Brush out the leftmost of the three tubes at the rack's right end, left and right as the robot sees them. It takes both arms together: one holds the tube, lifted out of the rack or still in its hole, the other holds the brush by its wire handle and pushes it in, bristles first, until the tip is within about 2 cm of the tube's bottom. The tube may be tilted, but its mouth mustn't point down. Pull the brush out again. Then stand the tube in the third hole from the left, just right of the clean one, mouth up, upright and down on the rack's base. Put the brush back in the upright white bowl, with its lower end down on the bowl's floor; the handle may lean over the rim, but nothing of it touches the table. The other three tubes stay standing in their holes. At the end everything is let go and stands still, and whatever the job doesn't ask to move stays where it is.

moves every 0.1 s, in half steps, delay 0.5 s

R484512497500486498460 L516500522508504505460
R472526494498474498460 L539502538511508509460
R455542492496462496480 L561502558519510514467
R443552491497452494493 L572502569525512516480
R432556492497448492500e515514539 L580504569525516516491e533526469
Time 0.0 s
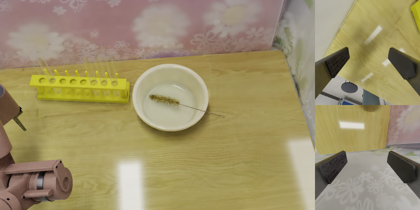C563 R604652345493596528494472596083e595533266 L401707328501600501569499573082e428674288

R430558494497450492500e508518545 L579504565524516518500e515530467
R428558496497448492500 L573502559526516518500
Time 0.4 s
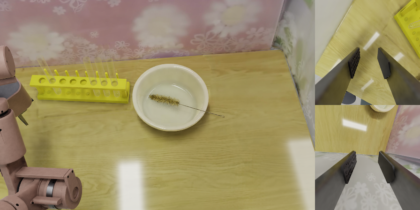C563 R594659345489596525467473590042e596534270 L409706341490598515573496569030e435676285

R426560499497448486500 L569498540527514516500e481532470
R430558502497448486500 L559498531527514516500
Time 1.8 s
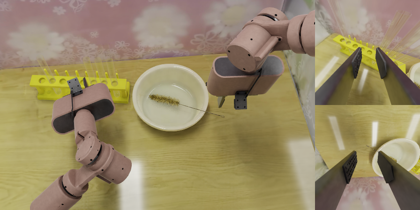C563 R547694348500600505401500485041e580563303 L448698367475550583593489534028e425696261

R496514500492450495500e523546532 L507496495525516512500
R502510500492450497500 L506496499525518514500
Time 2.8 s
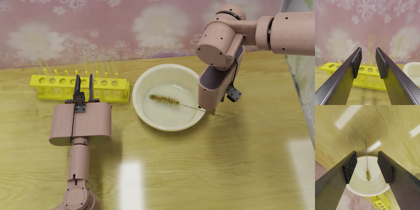C563 R542699350507600496448501414041e586583316 L453691369496506600600500504028e403701242

R504502498
hold
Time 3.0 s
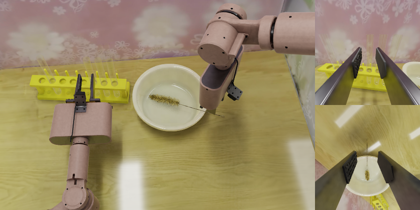C563 R542699350507600496449500414041e586584317 L452691369496505600600500504028e403701242

hold
hold
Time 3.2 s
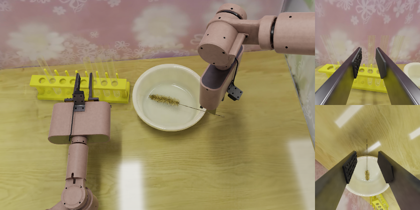C563 R542700350507600496449500414041e586584317 L452691369496505600600500504028e403701242

hold
R502516498500500500483 L501504508500498500500
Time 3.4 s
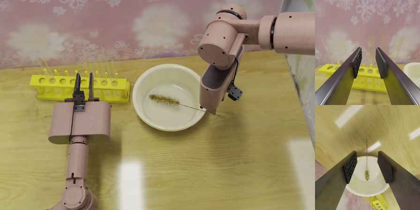C563 R542700350507600496449500414041e586584317 L452691369496505600600500504028e403701242

R504530498500500500483 L505508516500496500500
R506546499500500500492 L506508527
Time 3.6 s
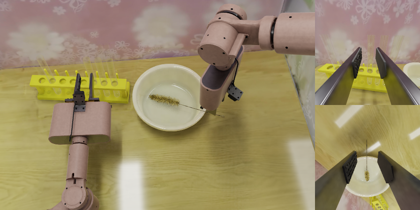C563 R542700350507600496449500414041e586584317 L452691369496505600600500504028e403701242

R506554497e510546519 L503504532e527500510
R506556497e514550519 L499502534e525500510
R504552496 L497502532
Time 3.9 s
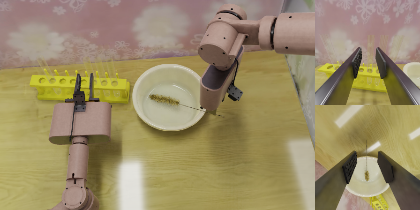C563 R542701350507600496449500414032e586584317 L453692369496506600600500504028e404701242

R502538496 L498500526
R502526496 L498498518
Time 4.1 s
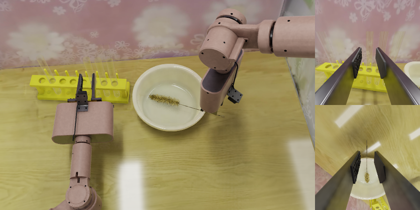C563 R543705350507600496449500414025e587587318 L453693371494506600600501506028e406701243

R502512498500500500475e511522509 L501498508502498500493
R500504500498500500475e513522509 L502498504502498500493
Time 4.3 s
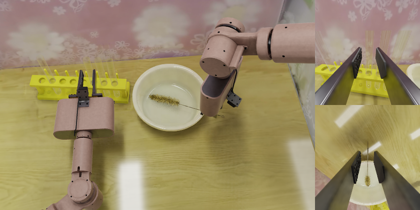C563 R543712349507600496449500414025e588592320 L453694376494506600600501506028e408701245

R500502500498500500495 L504500502500500500485
L504500500500500500487
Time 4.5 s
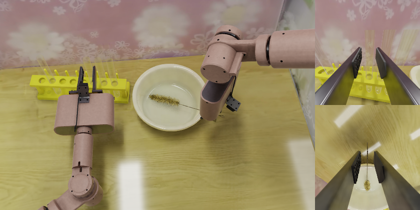C563 R544715349507600496449500414025e588594321 L453693378494505600600501506028e409701246

L502500500500500500490
Re508506503 L500500500500500498491
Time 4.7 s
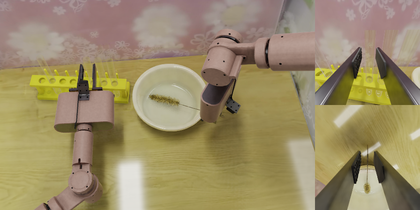C563 R544716349507600496449501414004e589596322 L453694379494505600600501506025e409701247

R500484500e512498503 L500490500500500498491
R500470500 L500480500
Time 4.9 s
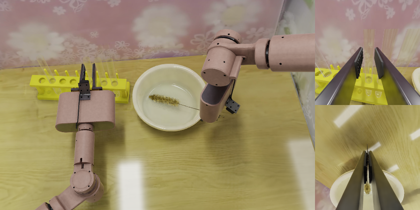C563 R544716349507600496449500414002e590597322 L453694379494505600600501506020e410701247

R500448500 L500464500
R500432502 L500450500
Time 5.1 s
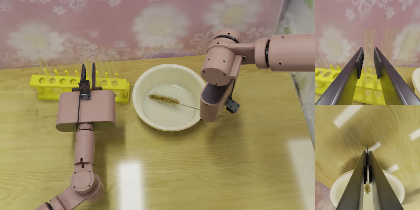C563 R544717349507600496449500414002e590598322 L453694379494505600600501506020e410701247

R500424498 L500444500
R501426494502502498498 L502444500
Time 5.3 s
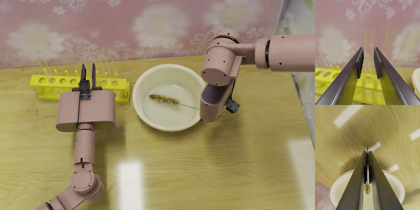C563 R544715349507600495449500414002e591597322 L453693379493505600600501507020e410701247

R506428474501508492498 L502444500
R510432457501512490498e503458484 L502444500
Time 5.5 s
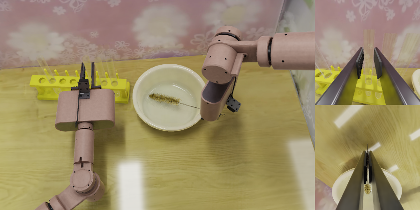C563 R544711349508600496449500414002e591595322 L453691379493506600600501507020e410701247

R511434449501510488498e506458482 L503448494502502500490e518500506
R511434445501510488498 L505452488504502502490e516502499
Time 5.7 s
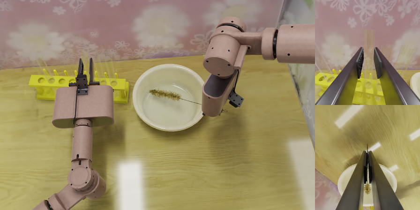C563 R544704349508600496449500414002e592590321 L452685379493505600600501507020e411701249

R511436443501510490498 L519474462511504511490
R509436441501508490498 L530498436516508520490
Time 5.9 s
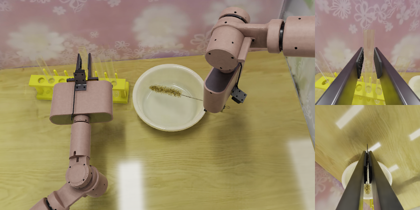C563 R545696347510599495446501416002e593585319 L453679379493505600600501507020e412700250

R509434441503508490498 L543514426520512526490
R509436441503508492498 L547516426522512528490
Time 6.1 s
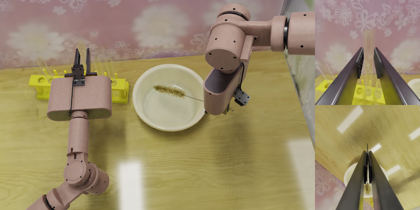C563 R546690340514599494443503418002e593580317 L453673379494504600600502506020e413700251

R511436441503506494498e512458473 L556518431519512530490e483510438
R511436443503506494498e516460473 L562516439519512530490e493508447
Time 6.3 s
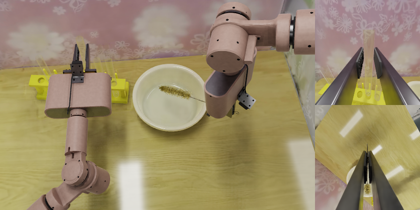C563 R548683334517598494440506421002e593575314 L454668376494500600600504506020e413701249

R511436441502506496498 L573516450517514530490
R511436441502506496498 L580512459517516530490
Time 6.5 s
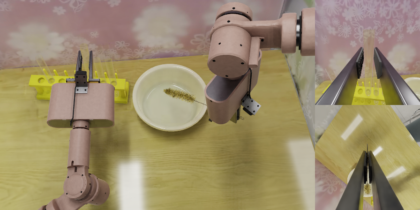C563 R549675326521597494436509423002e592568310 L460670366500490600599514502020e409702242

R511438441502504496498 L593508474517516530490
R511438439504504498498 L600506485517516530490e525502510
